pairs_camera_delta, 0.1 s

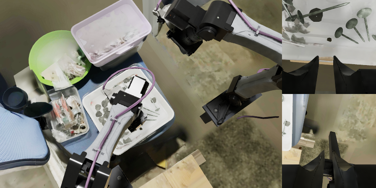R 143 -150 864, -24 -1 97, 65 -75 16, 14. L -15 113 952, 0 24 97, 77 -63 15, 25. Camera 1022, 0 -24 -97

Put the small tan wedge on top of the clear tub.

R: position x=+0 y=+0 z=+0 grip=-1 | L: position x=-6 y=+0 z=-2 rotation rx=-0.2 ry=+0.1 rz=+2.3 grip=-6
